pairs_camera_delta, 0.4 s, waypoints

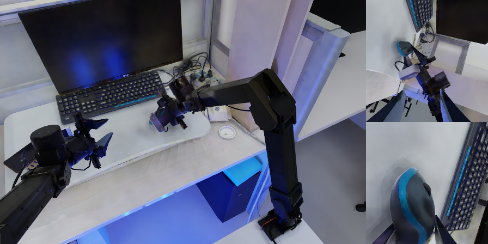R -77 -33 941, -57 17 81, -53 -82 -20, 39. L -220 17 719, 45 -46 76, -16 -88 -44, 45. Camera 688, 0 -70 -72

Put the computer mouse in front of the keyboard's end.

R: position x=+1 y=+0 z=+1 rotation rx=+0.1 ry=+0.5 rz=+0.3 grip=+16 | L: position x=+0 y=-1 z=+0 rotation rx=+0.1 ry=+0.0 rz=+0.0 grip=-1
